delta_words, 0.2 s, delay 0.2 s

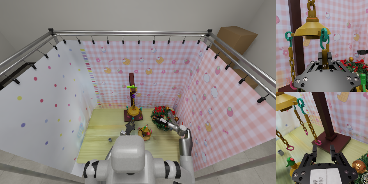R 180 942 554, -81 10 58, 58 28 76, 30. L -41 906 491, 42 -36 83, 89 0 -45, 11. Camera 1173, 1 72 69, 100 -1 0

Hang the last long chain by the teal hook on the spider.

R right 0 open 1 L left 2 down 5 away 1 tipaway 0 close 11
